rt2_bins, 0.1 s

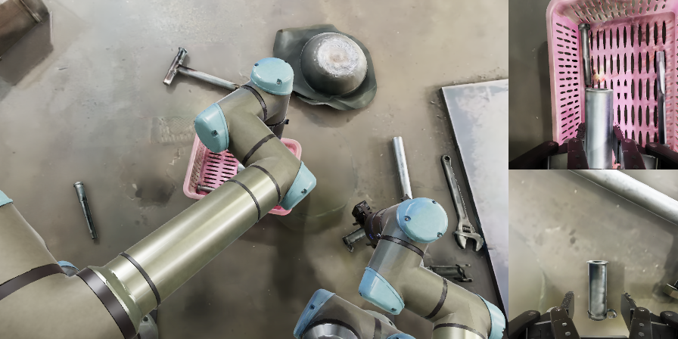R 265 -284 72, 0 0 -100, -86 -50 0, 54. L 407 -17 113, -32 6 -94, 92 -20 -33, 31. Camera 196 -7 973, 24 0 -97, 2 -100 0

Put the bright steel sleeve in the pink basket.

0 128 128 128 128 128 128 100 128 128 128 128 128 128 255
